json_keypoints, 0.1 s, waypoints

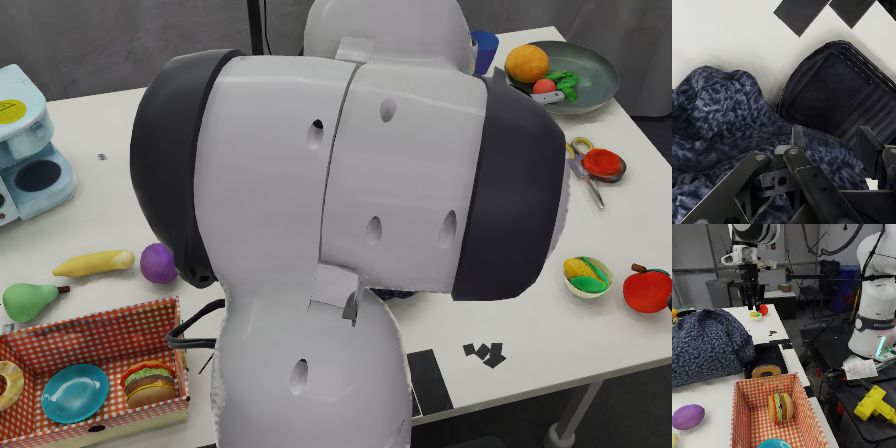R 411 -192 203, -4 15 -99, -63 77 14, 43. Camera -175 33 965, 64 -17 -75, -25 -97 0
{"arm": {"points": [415.7, -210.0, 322.0, 431.1, -216.4, 199.0, 391.4, -167.8, 207.8]}}

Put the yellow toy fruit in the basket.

{"arm": {"points": [419.5, -278.2, 309.3, 434.2, -287.5, 186.5, 393.1, -240.1, 194.2]}}
